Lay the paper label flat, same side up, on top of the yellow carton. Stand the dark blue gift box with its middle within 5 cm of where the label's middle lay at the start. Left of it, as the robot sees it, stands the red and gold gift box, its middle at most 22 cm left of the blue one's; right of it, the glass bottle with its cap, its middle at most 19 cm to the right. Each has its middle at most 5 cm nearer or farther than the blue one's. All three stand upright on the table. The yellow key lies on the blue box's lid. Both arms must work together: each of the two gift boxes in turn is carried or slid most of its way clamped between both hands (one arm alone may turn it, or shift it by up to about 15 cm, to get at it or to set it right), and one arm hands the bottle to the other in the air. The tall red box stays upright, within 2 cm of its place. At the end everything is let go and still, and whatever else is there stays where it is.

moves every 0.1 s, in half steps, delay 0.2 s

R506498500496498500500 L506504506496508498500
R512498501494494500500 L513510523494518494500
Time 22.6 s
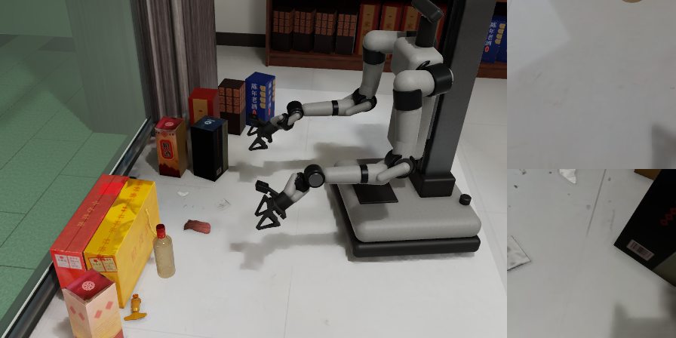C535 R491786708424565507492480598090e610734706 L498784574424564486497518598089e616734588

R526496504488488499500 L526518534487538489500
R541502513486484495500 L535524544481550485500
R551502515484482495500 L545528543477556483500
R551498511482482495500 L547524545477560483500
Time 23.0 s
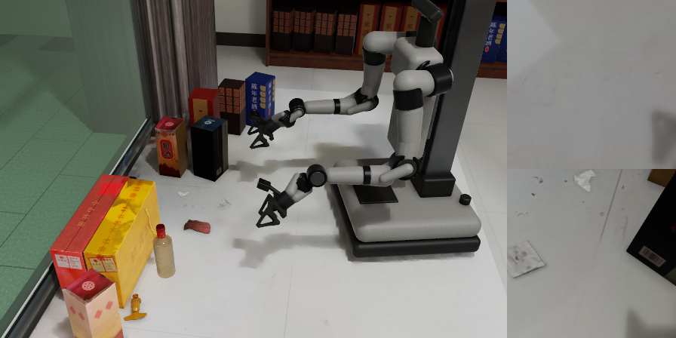C535 R494784708424565497486488598090e614735710 L502787580427568497520525595089e619731581

R554496509482482495500 L545520547477562483500
R556498509482484495500 L545522545477562483500
R558498510482484495500 L547522547477562483500
R562498508482484495500 L551522549479562481500
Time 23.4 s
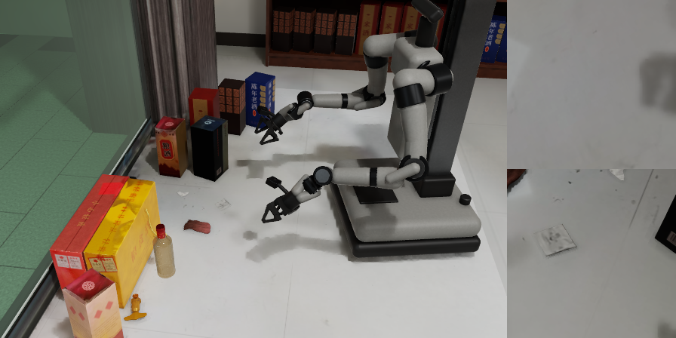C535 R502782710426564482476500597090e623735717 L510791589438577513557532576089e621724570

R562494508482486497500 L555522552479560481495
R562492506482486497500 L555522552479560481495
R562494504482486497500 L557524552479562481495
R560492504482486499500 L555522552481562481500
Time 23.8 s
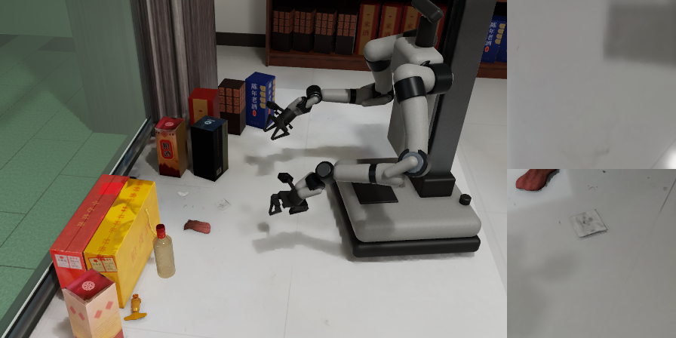C535 R515779712430562465466515593090e634734722 L523796602461589525590530533084e616715562

R560492504482486499500 L555520552479560481500
R560492504482484499500 L553520553479560483500
R558492504482484501500 L552518559481560483500
R556492504482486501500 L550516563481560483500
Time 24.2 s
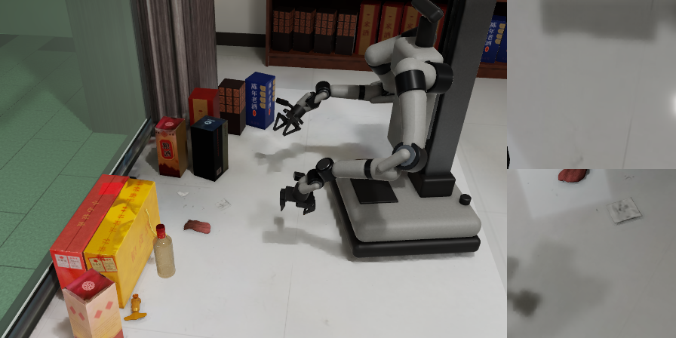C535 R525777714433557453460526588090e643732725 L533801609483596522598519493082e612710562

R548494501484488501500 L543514555483552487500
R540494499486488501500 L535510548485544489500
R528496498490490501500 L526506536490532493500
R520500501494494502500 L518504529494522496500
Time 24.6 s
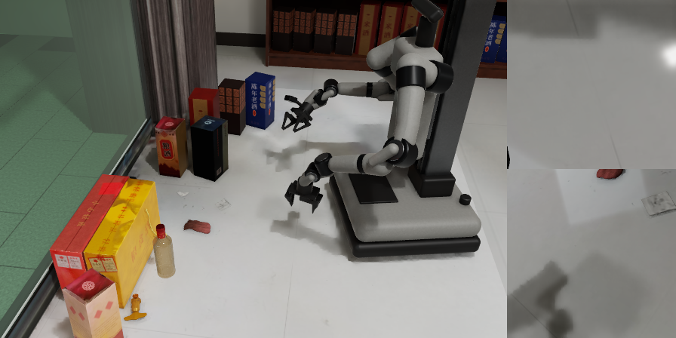C535 R535775715437550441452535581090e650731726 L543805618501599511589504454082e606708565

R512502501 L511504517498510498500
R506502500 L507504512
L505502510
L505502510
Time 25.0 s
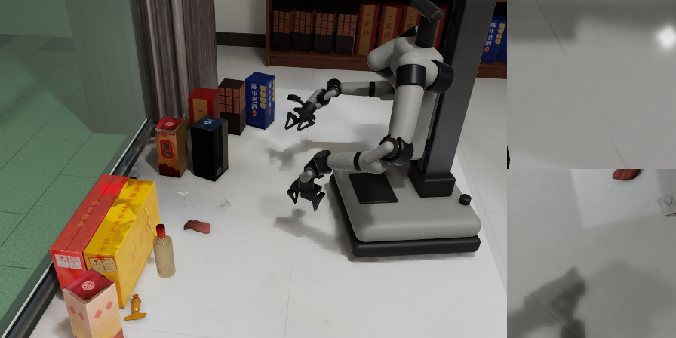C535 R538775715438547437450538578090e652730726 L546805621504600507583500444082e603708568

L505502510
L505502512
L505502510
L505502510
L505502508
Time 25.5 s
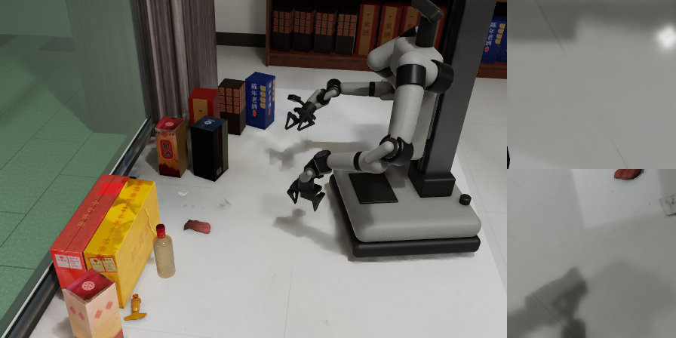C535 R538775715438547437449538577090e652730726 L546805621504600507583500444082e603708568

L505504508
L505502508
L505502508
L505502510
L505502510
L505502510
L505502510
L503502510
L504502506
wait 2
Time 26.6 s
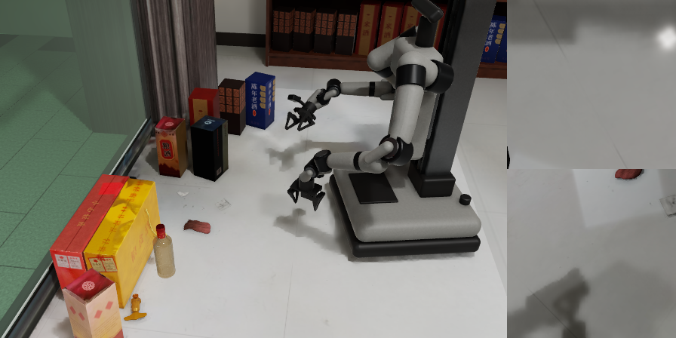C535 R538775715438547437449538577090e652730726 L546805622505600507583500444082e603708568

hold
R500514500e498514502 L502516500e500514502
R500528500e498528502 L502530500e498528502
R500540500e498540500 L502540500e500540502
R500544500e498544500 L500544500e500544502
R500546500e498544500 L498544502e500546502
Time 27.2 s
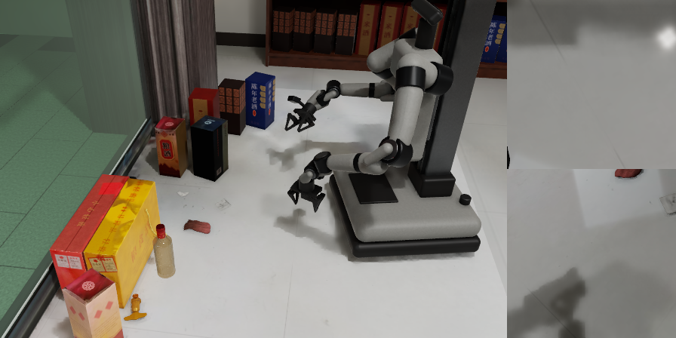C535 R538778715438546436449538577090e652733726 L547809622505600507582500443082e603711568

R500546500e498546500 L498544502e498546502
R500546500e498546500 L500544502e498546502
R500546500e498546500 L498546502e500546502
R500544500e498546500 L498544502e500546502
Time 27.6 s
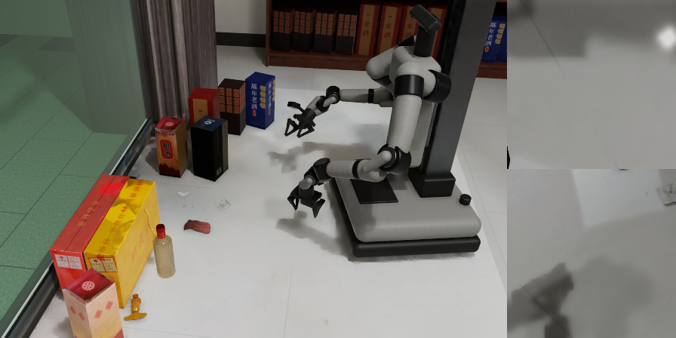C535 R538784715438546437449538577090e652739726 L547815622505600507582500443082e603717568

R500544500e498546500 L498544502e500546502
R500544498e498546500 L498544502e498546502
R500544500e498546500 L500544502e500544500
R500544500e498546500 L498544502e500546500
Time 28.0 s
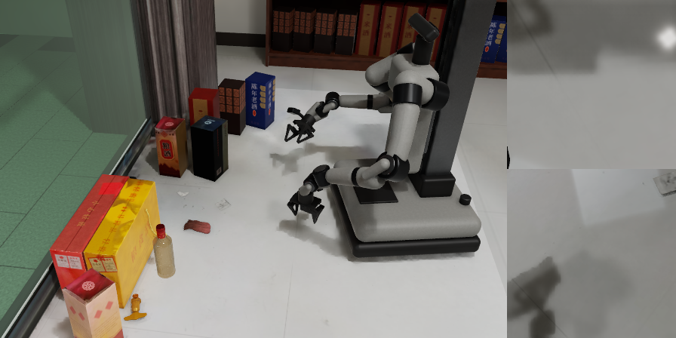C535 R538792715438547437449538577090e652747726 L547823622505600507582500443082e603725568

R498544500e498546500 L498544502e500546500
R498544500e498544500 L500544502e500546500
R498532498e498532500 L500532502e500532502
R498520500e498520500 L498518502e498520500
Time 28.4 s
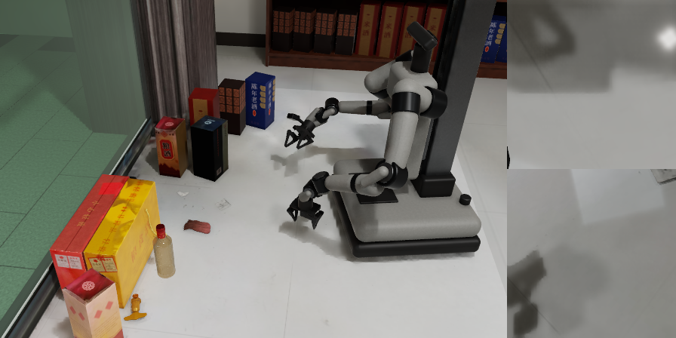C535 R538799715438547437449538577090e652753726 L547830622505600507582500443082e603731568

R498510500e498512500 L498510502e498512500
R498506498e498512500 L500508504e498512500
R498508498e498512502 L502510504e500512500
R498508498e500514502 L500510502e498512500
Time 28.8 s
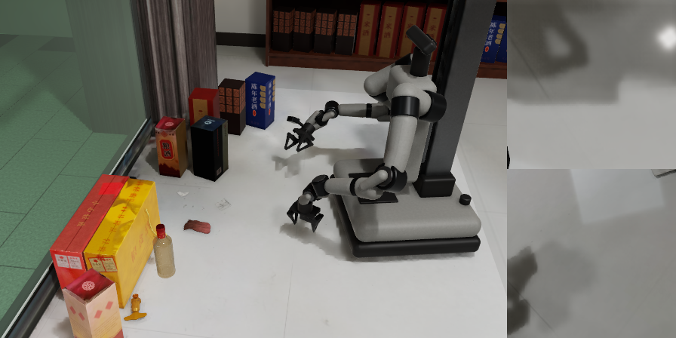C535 R538801716438547437449538577090e652756726 L547832622505600506582499443082e603734568

R498508498e500516502 L498508502e498512498
R498508498e498516500 L494508500e498512498
R498508502e498512502 L496506500e498510500
R498508500e498512502 L500508500e498508500
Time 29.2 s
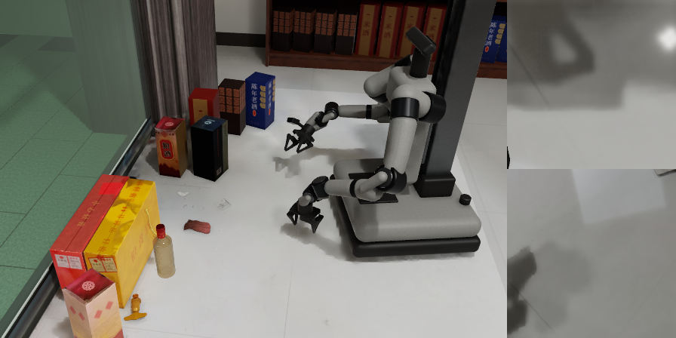C535 R538803715438546436449538577090e652757726 L547834622505600507582499443082e603736568

R498508500e498512502 L500508500e498510498
R498510502e498514502 L500508500e498510498
R498508500e500516502 L500508504e498512498
R498510498e498516502 L496510500e498512498
